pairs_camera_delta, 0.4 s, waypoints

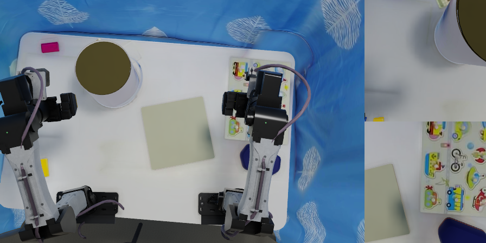R 180 -52 1108, -4 -21 98, 100 7 5, 94. L -351 -52 1093, 4 -29 96, 99 -9 -6, 94. Camera 1364, 0 -14 -99

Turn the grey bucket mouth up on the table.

R: position x=-97 y=-38 z=+44 rotation rx=-13.3 ry=-15.9 rz=+16.4 | L: position x=-7 y=-28 z=+42 rotation rx=-9.2 ry=+20.1 rz=-23.1
